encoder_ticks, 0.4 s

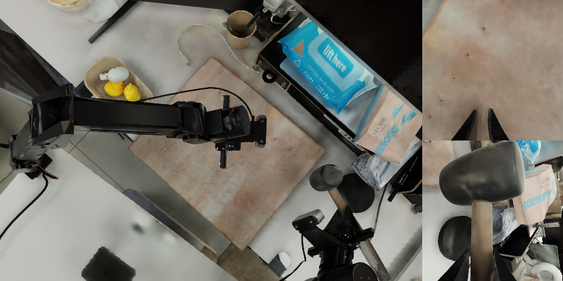R joints -21 70 37 0 -32 -89, 365 -344 147, 83 24 -50, 55 -21 81, 20. L joints -44 122 91 -31 -5 12, 374 -51 44, 36 -28 -89, -80 -58 -14, 12. Camera 180 -122 1022, 14 11 -98, 64 -77 0
1809,2845,2468,2049,1686,1039,20,1542,3436,3086,1696,1994,2187,12

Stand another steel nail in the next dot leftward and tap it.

1816,2845,2466,2053,1692,1043,0,1578,3456,3206,1409,2001,2322,13
